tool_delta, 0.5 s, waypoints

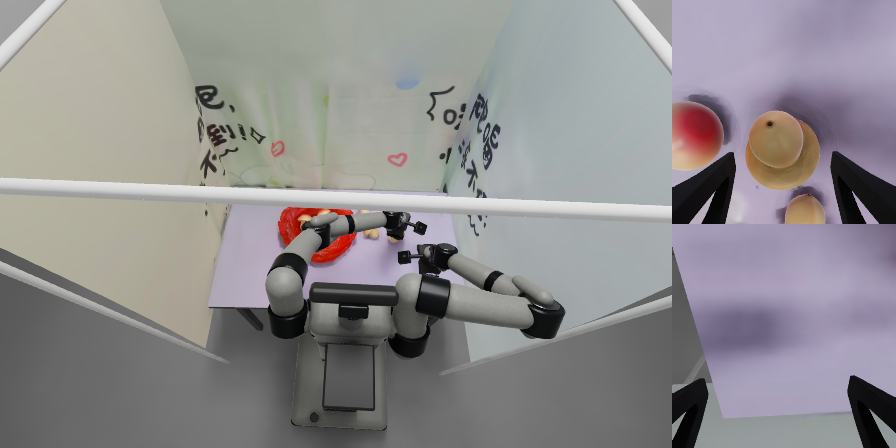R 327 1075 440, 1 100 1, 6 -1 100, 88. L 270 1142 632, 23 97 8, -38 16 -91, 61. Camera 1230, 0 86 51, 100 0 0

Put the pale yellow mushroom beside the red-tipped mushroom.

R500500500500500500501 L471500414500499499502
